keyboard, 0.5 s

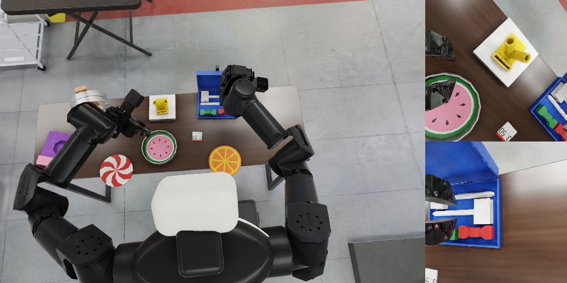R 22 1196 552, -22 97 8, -1 8 -100, 22. L -279 1188 426, 28 93 25, 74 -5 -67, 30. Camera 1269, -1 95 30, 100 1 0

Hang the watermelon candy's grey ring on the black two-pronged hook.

L> a3 f3 s12 k2 e7 j4
